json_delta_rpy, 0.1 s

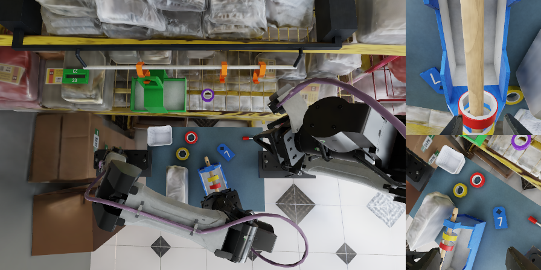R 62 -136 330, 20 55 -81, 57 -74 -36, 45. L -108 -41 134, 18 8 -98, -32 95 2, 27. Camera 0 -4 775, 13 2 -99, 1 -100 -2

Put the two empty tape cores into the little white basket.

{"right": {"grip": 0.51}, "left": {"position": {"x": 0.0, "y": 0.1, "z": -4.7}, "rotation": {"roll": -0.2, "pitch": -0.1, "yaw": -0.1}, "grip": 0.28}}
